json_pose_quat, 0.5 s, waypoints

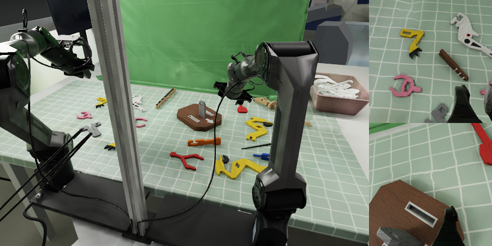R 455 -134 119, 68 17 -72, -5 -96 -27, 51. L 275 369 229, 74 7 -67, 10 -100 0, 22. Camera -390 -207 531, 81 25 -54, 29 -96 0
{"right": {"position": [0.455, -0.134, 0.119], "rotation": [0.118, -0.924, 0.071, -0.357], "gripper": 0.051}, "left": {"position": [0.275, 0.369, 0.229], "rotation": [0.019, -0.912, -0.045, -0.407], "gripper": 0.022}}

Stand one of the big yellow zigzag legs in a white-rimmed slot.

{"right": {"position": [0.423, -0.228, 0.068], "rotation": [-0.012, -0.933, 0.313, -0.175], "gripper": 0.052}}
